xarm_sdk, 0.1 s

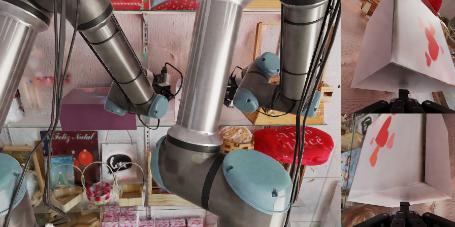R 608 -321 100, 75 25 -62, 64 -1 77, 0. L 646 -119 98, 59 -59 -55, -61 12 -78, 1. Camera -338 -59 421, 92 -5 -38, -5 -100 1
right.set_servo_cartesian([607.6, -320.5, 99.6, 128.8, -9.5, 101.1])
right.set_gripper_position(1)
left.set_servo_cartesian([646.0, -118.9, 97.9, -125.4, -16.9, -123.7])
left.set_gripper_position(6)

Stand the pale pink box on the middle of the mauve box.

right.set_servo_cartesian([610.8, -317.6, 99.6, 128.7, -9.4, 101.2])
right.set_gripper_position(4)
left.set_servo_cartesian([646.9, -122.9, 95.8, -125.4, -16.9, -123.7])
left.set_gripper_position(0)
